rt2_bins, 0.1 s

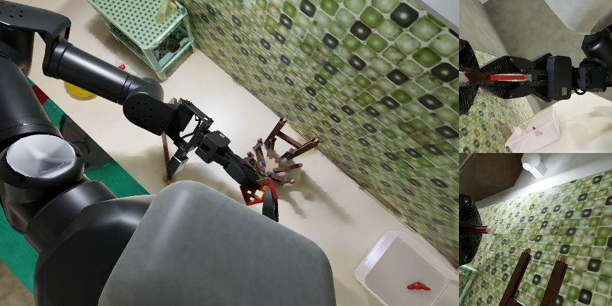R 220 -35 268, 61 70 36, 50 1 -87, 5. L 215 1 266, 1 -100 0, 50 1 -87, 10. Camera 160 37 851, 11 10 -99, 67 -74 0

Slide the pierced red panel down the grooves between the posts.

0 128 128 129 128 128 128 200 128 128 128 128 128 128 255
